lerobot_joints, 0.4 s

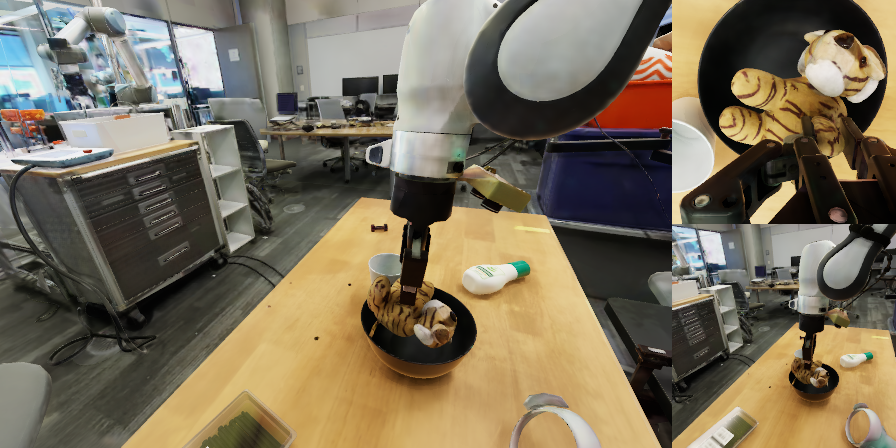R joints -30 16 28 -131 -1 148 -13, 543 10 124, 4 14 -99, -18 97 13, 20. Camera 482 349 394, 40 -81 -43, -90 -42 -5
{"j1.pos": -29.7, "j2.pos": 16.2, "j3.pos": 27.9, "j4.pos": -130.9, "j5.pos": -0.8, "j6.pos": 147.6, "j7.pos": -12.6, "grip.pos": 24}

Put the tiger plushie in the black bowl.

{"j1.pos": -28.9, "j2.pos": 19.6, "j3.pos": 26.8, "j4.pos": -131.1, "j5.pos": -3.5, "j6.pos": 151.1, "j7.pos": -10.9, "grip.pos": 0}
